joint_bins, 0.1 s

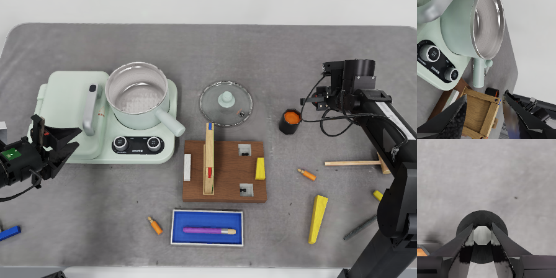R joints -3 108 81 -24 -8 -6, 505 -312 96, 59 6 -81, 10 -99 0, 16. L joints 20 60 56 -42 51 -51, 298 267 242, 67 -55 -50, 39 -31 87, 32. Camera 8 12 849, 44 -2 -90, 1 -100 3

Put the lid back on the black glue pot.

134 124 124 127 131 131 0 128 128 128 128 128 128 94
